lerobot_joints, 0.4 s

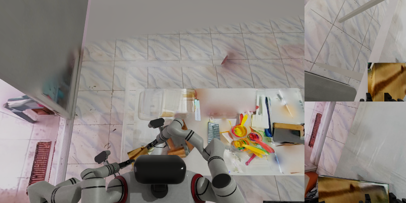R joints 43 119 -119 -74 -123 -80 205, 221 32 29, -19 40 -90, 37 -82 -44, 37. L joints 8 -68 156 113 146 12 -255, 128 159 26, 25 -53 -81, 34 -74 59, 27. Camera 52 21 1254, 36 0 -93, -2 -100 -1
{"right_j1.pos": 43.2, "right_j2.pos": 119.2, "right_j3.pos": -119.0, "right_j4.pos": -73.8, "right_j5.pos": -123.1, "right_j6.pos": -79.9, "right_j7.pos": 205.3, "right_grip.pos": 59, "left_j1.pos": 8.4, "left_j2.pos": -67.7, "left_j3.pos": 155.9, "left_j4.pos": 112.9, "left_j5.pos": 146.4, "left_j6.pos": 12.3, "left_j7.pos": -254.8, "left_grip.pos": 43}

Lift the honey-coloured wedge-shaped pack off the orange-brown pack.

{"right_j1.pos": 44.2, "right_j2.pos": 114.0, "right_j3.pos": -119.6, "right_j4.pos": -79.3, "right_j5.pos": -118.9, "right_j6.pos": -81.4, "right_j7.pos": 208.8, "right_grip.pos": 57, "left_j1.pos": 8.7, "left_j2.pos": -61.3, "left_j3.pos": 156.2, "left_j4.pos": 117.6, "left_j5.pos": 145.2, "left_j6.pos": 10.4, "left_j7.pos": -255.1, "left_grip.pos": 40}
